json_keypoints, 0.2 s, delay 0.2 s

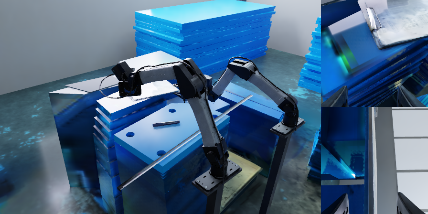R 606 -50 692, 78 63 1, -1 0 100, 48. L 541 312 818, 70 -43 -57, -52 -86 1, 49. Camera -460 954 1401, 67 -56 -49, -64 -77 0
{"right": {"points": [513.0, -125.4, 690.9, 606.6, -49.9, 657.8, 606.0, -49.9, 725.5]}, "left": {"points": [457.1, 364.1, 886.2, 523.3, 283.0, 818.2, 558.7, 342.0, 817.2]}}

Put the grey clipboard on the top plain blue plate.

{"right": {"points": [513.6, -126.3, 690.6, 606.4, -49.9, 659.3, 606.2, -50.2, 723.1]}, "left": {"points": [456.9, 363.9, 886.4, 522.9, 282.5, 818.4, 558.7, 342.0, 817.4]}}
